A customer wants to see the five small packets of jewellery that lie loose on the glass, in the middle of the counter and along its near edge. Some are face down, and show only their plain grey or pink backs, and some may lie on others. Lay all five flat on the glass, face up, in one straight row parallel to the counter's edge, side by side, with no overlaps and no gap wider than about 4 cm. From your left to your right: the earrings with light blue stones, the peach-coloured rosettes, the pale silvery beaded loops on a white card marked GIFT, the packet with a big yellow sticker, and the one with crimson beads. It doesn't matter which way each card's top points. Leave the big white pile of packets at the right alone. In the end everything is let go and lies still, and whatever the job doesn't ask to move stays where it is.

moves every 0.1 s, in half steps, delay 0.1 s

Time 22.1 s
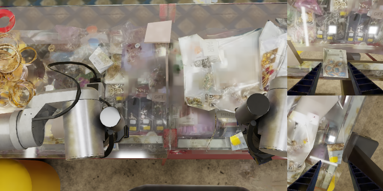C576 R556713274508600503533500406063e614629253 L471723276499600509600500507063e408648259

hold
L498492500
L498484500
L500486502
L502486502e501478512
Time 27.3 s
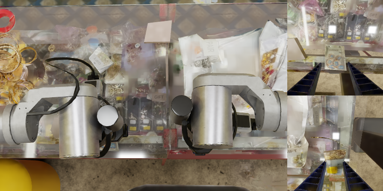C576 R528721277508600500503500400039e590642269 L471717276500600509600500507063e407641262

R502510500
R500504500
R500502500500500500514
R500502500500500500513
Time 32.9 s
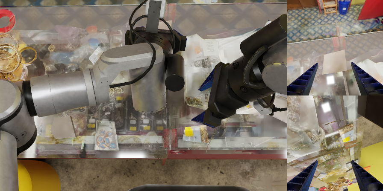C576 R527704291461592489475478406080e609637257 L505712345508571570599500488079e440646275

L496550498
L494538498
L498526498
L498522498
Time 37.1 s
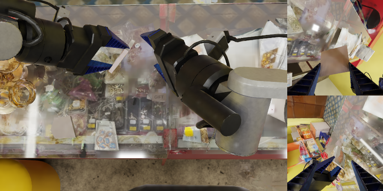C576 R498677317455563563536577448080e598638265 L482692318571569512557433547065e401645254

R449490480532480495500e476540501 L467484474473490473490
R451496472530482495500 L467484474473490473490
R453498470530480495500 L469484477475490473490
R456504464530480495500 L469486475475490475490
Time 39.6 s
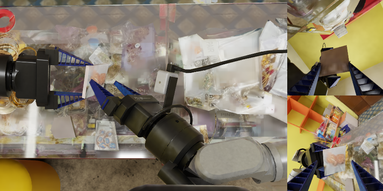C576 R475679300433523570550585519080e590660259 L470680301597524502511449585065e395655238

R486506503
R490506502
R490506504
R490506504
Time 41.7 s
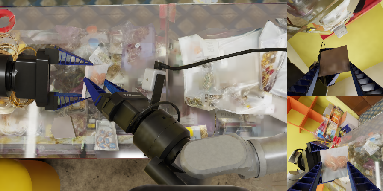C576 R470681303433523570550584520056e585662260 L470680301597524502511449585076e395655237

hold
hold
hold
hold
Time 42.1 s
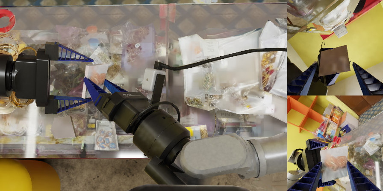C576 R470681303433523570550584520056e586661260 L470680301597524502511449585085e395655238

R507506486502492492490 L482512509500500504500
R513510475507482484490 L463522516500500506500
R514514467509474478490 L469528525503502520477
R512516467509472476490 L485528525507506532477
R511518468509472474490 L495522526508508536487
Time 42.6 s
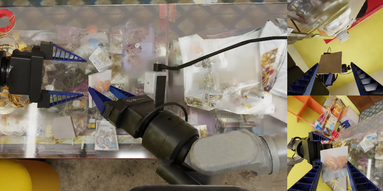C576 R472684298427529562556577531056e590655262 L464685304594535501518449584070e396653241

R511520468509472474490 L501526526506508536500
R513520471509472476490 L505526524508508536500
R513520471509472476490 L505524524508508536500
R515522471509472474490 L505524522508508536500
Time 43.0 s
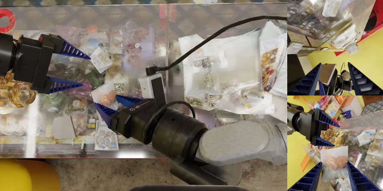C576 R475689292422539549561563547056e594642267 L464691309581559499535452580063e397646248

R515522471509472474490e503448514 L507524522508508536500
R515524473509472476490e499450512 L507524522506510536500
R515524473509472476490 L507524524506510534500
R517526477509472474490 L507526522506508534500
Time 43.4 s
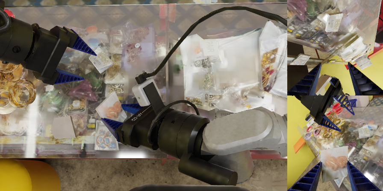C576 R478694286421551535560549564056e594631270 L464697314562578499552460576063e401641255

R517526479509472474490 L507528520506508536500
R519526481509472474490 L511526519506510536500
R519526479509472474490 L509524520506510536500
R519528481511472476490e469460511 L507526518508510536500
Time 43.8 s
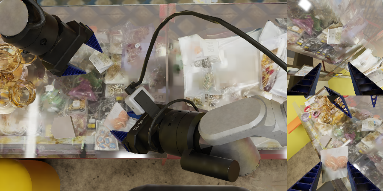C576 R482700281426563523553534578056e589618273 L465703319539592500565472571063e408638263

R517530481511472476490e468466509 L507526518508508536500
R517530483507474474490 L507528516506508536500e556504535
R517528485509472474490 L509528518506510536500e563506533
R519530489511472474490e452468508 L507532514504508536500
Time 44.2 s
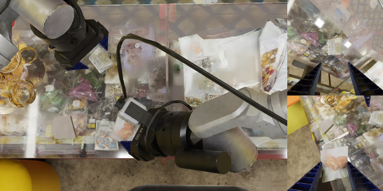C576 R485706277434574513541520589056e580609276 L466708323513599504574487566063e417637270

R521534489509472474490e454478506 L503532512506508536500
R516532493509474476490 L500518506503504522500
R516534497509474476490 L500504500500502506500
R516536505509472474490
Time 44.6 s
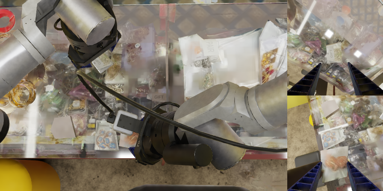C576 R489713274447584507524508597056e569602277 L467713325495600507578500562063e427638274

R513534515509472474490
R505530516507486486490
R501528516e512540511
R500524504e526548511
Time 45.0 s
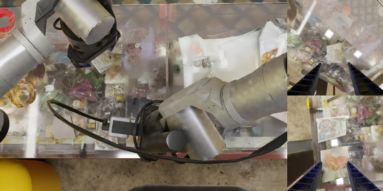C576 R492720276458591504510500600056e560602277 L467713326495600507578500562063e427638274

R498518500
R496508498
hold
R498500500500500500514e506508500
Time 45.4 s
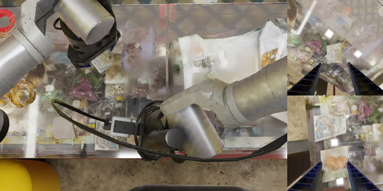C576 R492723277458591504511500599056e563608279 L467713326495600507578500562063e427637274

R498500500500500500513e506508500
R498500500500500500510
hold
hold
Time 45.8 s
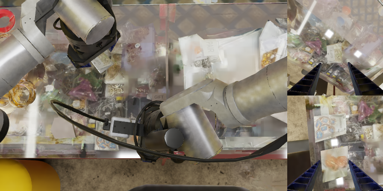C576 R491723277458591504510500599067e564609279 L467713325495600507578500562063e427637274

hold
R500490500
R500482500
R498486500e526514499
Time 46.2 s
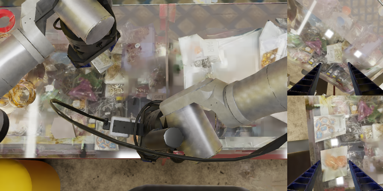C576 R492722277458591505511500599067e564609279 L467713325495600507578500562063e427637274

R498488496e534526502 Le500488502
R498488494 Le500488502
R498486496
R500490498e524518499
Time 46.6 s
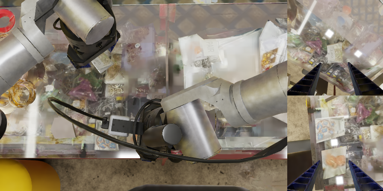C576 R491719277458591505511500599067e568611279 L467713325494600507579500562063e427636274

R500490498e528526499
R498490494
R498490496
R500494498
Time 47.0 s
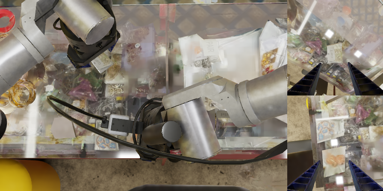C576 R491717277458591505511500599067e571614279 L467713325495600507578500562063e427636274

Re510512498
Re510514500
R500500496
hold
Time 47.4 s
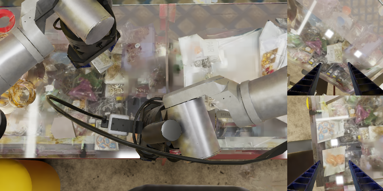C576 R491716277458591505511500599067e572615278 L467713325495600507578500562063e427636274

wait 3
L496520504
L492540510500498500500
L492546504
L496536500
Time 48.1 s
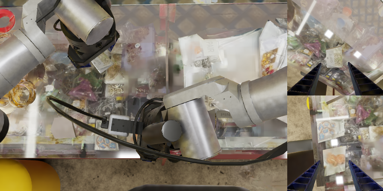C576 R491716277458591504510500599067e573615278 L466718327495600507578499563063e428638274

L500526498
L500520498
L500514498
L500512500
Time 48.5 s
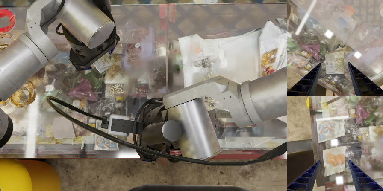C576 R491716277458591504510500599067e573615278 L465722327495600507577500563063e428640274

L500508500500500502461
L500504498500500502461
L500500498500502500475
L502500498500502500486
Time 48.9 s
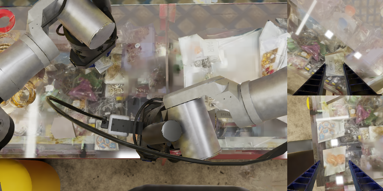C576 R491716277458591504510500599067e573615278 L465723327494600507577500563040e429641274

L502502498500502500486
L502502498500500500486
L500490498
L500478498
L500464502
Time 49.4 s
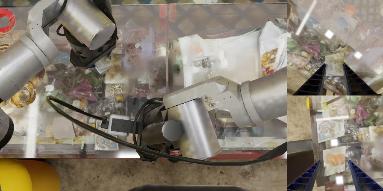C576 R491716277458591504510500599067e573615278 L465722326494600507578500563040e428640274

L502454502
L502468502
L502488502
hold
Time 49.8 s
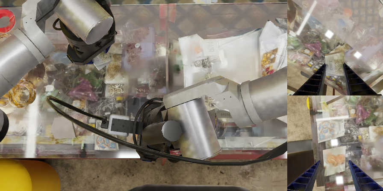C576 R491716277458591505510500599067e573614278 L465716327494600507578500563040e427637274

hold
R518484505498504500500
R538466510498510500500
R553462518500512498500 L511492486498506500490
R561470517498512498500e569492477 L521484475500512500490
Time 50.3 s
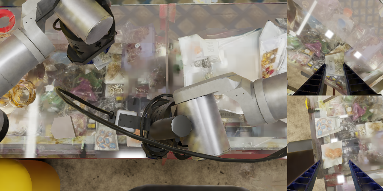C576 R497712279459591506515501599067e578612277 L466716326494600507578500563040e427637274

R565474517498512498500e573498471 L527478471500514500490
R563478515498512500500 L536482462500518500490
R563480517498512500500 L546486454500520500490
R567482517498514498500 L549488446500522500490
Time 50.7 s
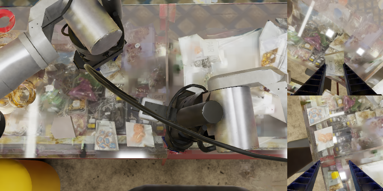C576 R510707283460591508523501597067e591609271 L472712319495600507584500554040e426636274

R542490508498508498500 L530494467500514500490
R540492508498506498500e535502476 L532496467500514500490
R555490515498510498500e548502464 L540498456500518500490
R569488519498514500500 L553496444502524500490
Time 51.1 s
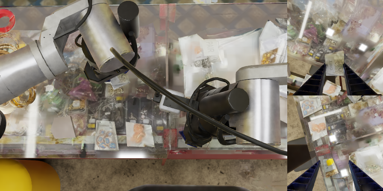C576 R521704285462592510529502596067e600607265 L480711311496600507590501544040e427636274

R540492510500508500500 L530498467502514500490
R539494512500508500500 L530498467500514500490
R557494513498510498500 L538500456500518500490e516490507
R573494519498514498500 L553502444500524500490e524490509
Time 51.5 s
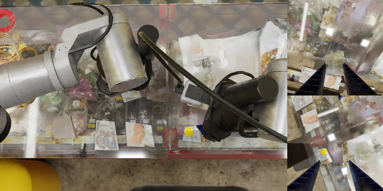C576 R531702288463592512535502594067e608606258 L487711303497600508594500533040e429637275

R543498512498508498500 L532500467500514500490
R535508512498508500500 L532502465500514500490
R541514512498510500500 L540506456500518500490
R555518517498514498500 L551508444500524500490
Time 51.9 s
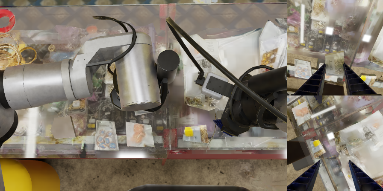C576 R541702291465593513540502591067e612605253 L495711294498600508598500522040e433636276

R532510509498508498500 L527504469502514500490
R512504503 L530508467502514500490
Re504508496 L538514458500518500490e534496506
Re504508496 L547516446498522500490e542498506
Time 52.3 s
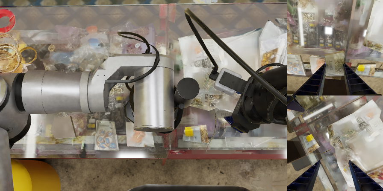C576 R546704292466593514544502590067e614605250 L503713286499600509600500510040e439638277

L538522460500518500490
L534530466502518500490
L517522479500510500490
L506522490
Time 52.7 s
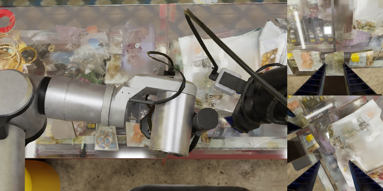C576 R546704292466593514544502590067e615606250 L510717278500600509600501497040e446639278

L502528498
L500528498
L500520498
L502510500
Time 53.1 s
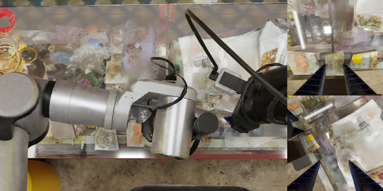C576 R546704292466593514545503589067e615606250 L510722277500600509600500497040e447642277

L502504500
L500502502500500500514
L500502502500502500513
L502502500500502500509
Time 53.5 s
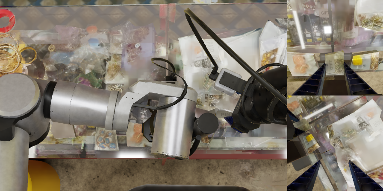C576 R546704292466593514545503589067e615606250 L510723277500600508600501497046e447642277

hold
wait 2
L500492500
L500484500
L500484500
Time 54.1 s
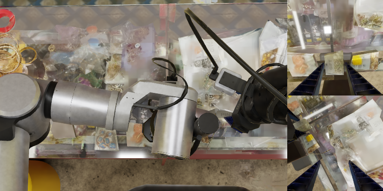C576 R546704292466593514545503589067e615606250 L511722277500600508600501496051e447642277

L500486500
L498486500
L498486500
L500486500
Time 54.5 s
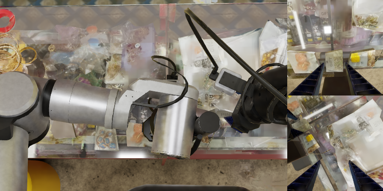C576 R546704292466593514545503589067e615606250 L511720277500600508600501496051e447641277

L500486500
L500486500
L498490500
L500494500
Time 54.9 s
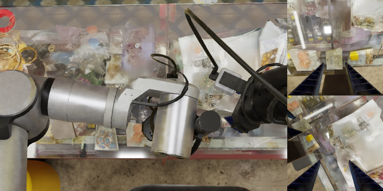C576 R546704292466593514545503589067e615606250 L511718277500600508600501496051e447639278

hold
hold
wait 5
L478486501500494500525
L458472502500490500525
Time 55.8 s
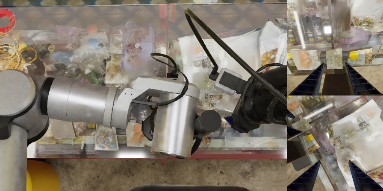C576 R546704292466593514545503589067e615606250 L510716277500600508600501497056e446639278

L442472503502490500514
L434482501500490498500
L434486499500490500500
L434490501500488500500
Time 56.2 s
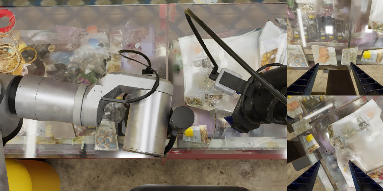C576 R546704292466593514545503589067e615606250 L498712278499600509600501505075e434636277

L432492499500490500500
L432492501500488500500
L434494499498488498500
L432496501498488498500
